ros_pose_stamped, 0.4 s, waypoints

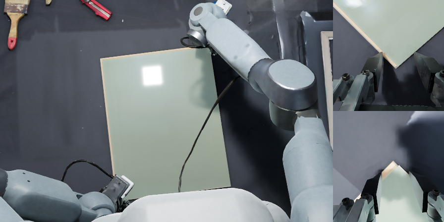R 555 -146 14, 7 -7 -99, -65 -76 1, 38. L 126 157 16, 12 -12 -99, -67 -75 0, 42. Camera 104 22 1459, 18 -2 -98, -9 -100 0
right_pose: {position: {x: 0.5554, y: -0.1456, z: 0.0138}, orientation: {x: 0.938, y: -0.344, z: 0.045, w: 0.022}}
right_gripper: {position: 0.0377}
left_pose: {position: {x: 0.1259, y: 0.1570, z: 0.0162}, orientation: {x: 0.931, y: -0.354, z: 0.079, w: 0.032}}
left_gripper: {position: 0.0416}

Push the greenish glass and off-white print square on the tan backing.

right_pose: {position: {x: 0.5598, y: -0.1454, z: 0.0123}, orientation: {x: 0.939, y: -0.341, z: 0.047, w: 0.019}}
right_gripper: {position: 0.0367}
left_pose: {position: {x: 0.1249, y: 0.1609, z: 0.0145}, orientation: {x: 0.933, y: -0.349, z: 0.080, w: 0.031}}
left_gripper: {position: 0.0410}
